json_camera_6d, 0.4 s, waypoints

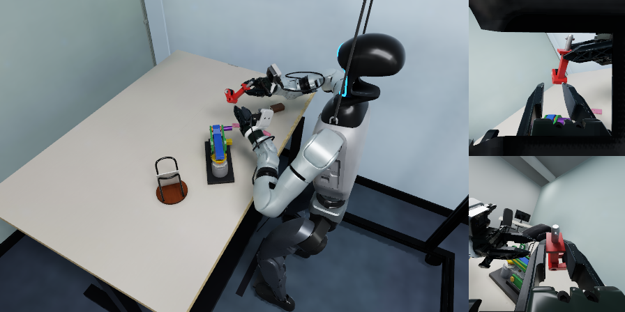R 38 -223 1040, -75 18 -63, -46 -84 30, 24. L 18 -153 1022, -44 -82 36, 68 -4 74, 31. Camera 843, 1 -69 -73
{"right": {"position": [0.038, -0.223, 1.040], "rotation": [0.475, -0.513, -0.714, -0.457, -0.838, 0.298], "gripper": 0.024}, "left": {"position": [0.018, -0.153, 1.022], "rotation": [0.588, -0.570, -0.575, 0.676, -0.044, 0.735], "gripper": 0.031}}

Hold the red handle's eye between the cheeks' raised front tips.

{"right": {"position": [0.038, -0.223, 1.040], "rotation": [0.475, -0.513, -0.714, -0.459, -0.838, 0.297], "gripper": 0.000}, "left": {"position": [0.028, -0.170, 1.044], "rotation": [0.674, -0.512, -0.532, 0.604, -0.033, 0.796], "gripper": 0.030}}
